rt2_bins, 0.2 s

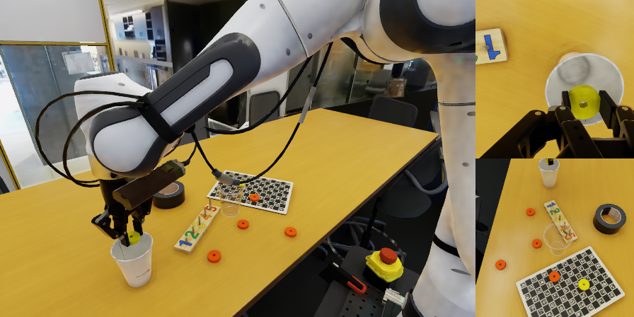R 551 308 132, 0 1 -100, -26 97 1, 35. Camera 106 463 527, 60 -68 -43, -74 -67 2

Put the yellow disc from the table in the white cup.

0 128 128 128 128 128 128 197
